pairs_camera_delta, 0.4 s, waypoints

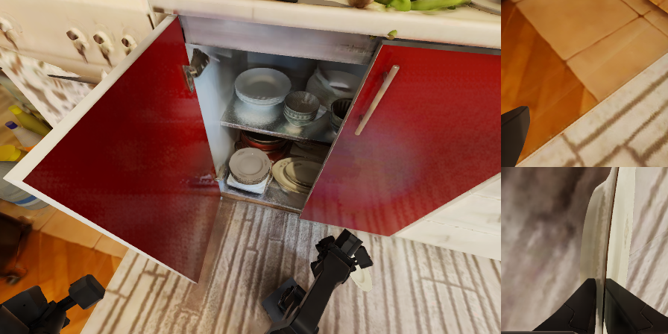R 331 346 724, 54 40 74, 81 -48 -34, 3. L -445 300 488, -45 -12 88, 80 -49 35, 86. Camera 856, 0 -58 -81

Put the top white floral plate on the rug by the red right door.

R: position x=+27 y=+15 z=+37 rotation rx=+2.3 ry=+4.9 rz=-9.2 grip=-3 | L: rotation rx=+0.0 ry=-0.1 rz=+0.0
